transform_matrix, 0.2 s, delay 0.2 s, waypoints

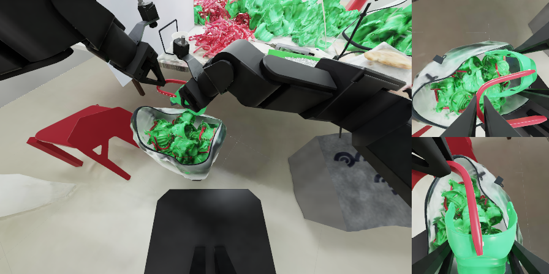R 498 66 49, 36 54 -76, 83 -56 -1, 60. L 509 145 97, 32 -38 -86, -62 -78 11, 8. Base. Camera 222 24 290, 51 -1 -86, 0 -100 1
right matrix: 0.437 0.825 0.359 0.498 0.623 -0.565 0.540 0.066 0.649 -0.012 -0.761 0.049; gripper: 0.060
left matrix: 0.716 -0.618 0.324 0.509 -0.498 -0.778 -0.384 0.145 0.489 0.114 -0.865 0.097; gripper: 0.008
base: 0.000 0.000 0.000

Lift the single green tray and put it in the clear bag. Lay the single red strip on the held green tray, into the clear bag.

right matrix: 0.430 0.822 0.373 0.488 0.616 -0.569 0.544 0.053 0.660 -0.005 -0.752 0.049; gripper: 0.019
left matrix: 0.675 -0.676 0.296 0.507 -0.551 -0.728 -0.408 0.141 0.491 0.112 -0.864 0.093; gripper: 0.000
base: 0.000 0.000 0.001
